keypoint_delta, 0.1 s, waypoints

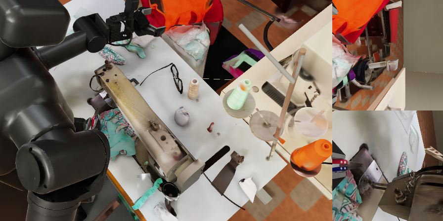R -269 1026 439, 8 47 88, 100 0 -9, 22. L -22 935 856, 84 26 48, 50 -3 -87, 107. Camera 1085, 0 90 43, 100 0 0

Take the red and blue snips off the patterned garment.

R475500533491499498477499504
